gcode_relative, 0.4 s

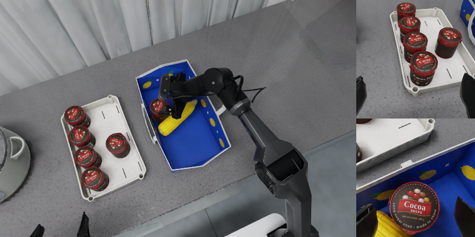R 521 -102 118, 37 58 -73, 87 -48 6, 74. L 270 234 205, 83 -19 -53, -23 -97 -1, 91. Camera 162 -7 793, 39 -15 -91, -39 -92 -1

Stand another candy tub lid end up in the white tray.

T1 G91 G1 X9.7 Y10.7 Z-34.4 A-2.5 B3.4 C-2.7 S74.9
T2 G91 G1 X0.0 Y0.0 Z0.0 A0.0 B0.0 C0.0 S90.9
